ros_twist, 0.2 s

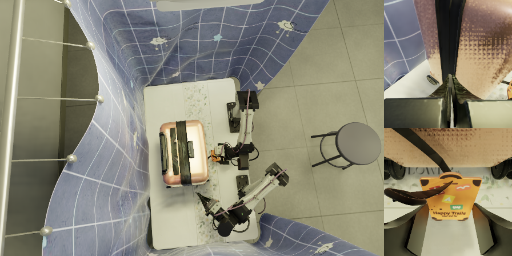R 142 12 82, 84 -1 -54, 0 -100 2, 64. L 267 217 302, 67 -74 -4, -74 -67 1, 0. Camera 283 200 1528, -1 -25 -97, -100 9 -1

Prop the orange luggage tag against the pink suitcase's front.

right_twist: {linear: {x: 0.004, y: -0.001, z: -0.010}, angular: {x: 0.00, y: 0.00, z: 0.00}}
right_gripper: {position: 0.054}
left_twist: {linear: {x: 0.000, y: 0.000, z: 0.000}, angular: {x: 0.00, y: 0.00, z: 0.00}}
left_gripper: {position: 0.000}
